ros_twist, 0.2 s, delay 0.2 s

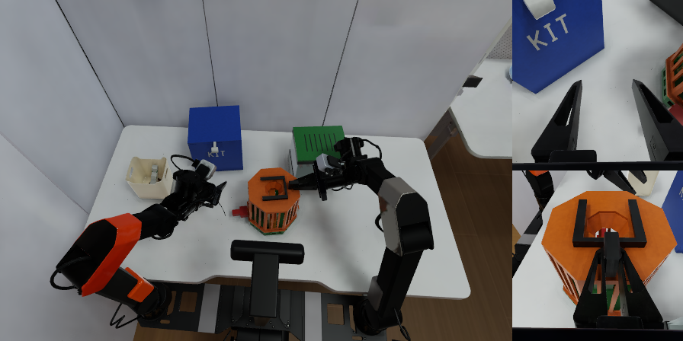R 297 -80 185, -14 96 -25, 99 15 1, 12. L 332 151 134, 78 -38 -49, -47 -88 -6, 47. Camera -150 5 933, 55 3 -84, 6 -100 0

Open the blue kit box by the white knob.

right_twist: {linear: {x: 0.000, y: 0.000, z: 0.000}, angular: {x: 0.00, y: 0.00, z: 0.00}}
right_gripper: {position: 0.000}
left_twist: {linear: {x: 0.052, y: 0.014, z: 0.059}, angular: {x: -0.10, y: -0.13, z: 0.70}}
left_gripper: {position: 0.048}
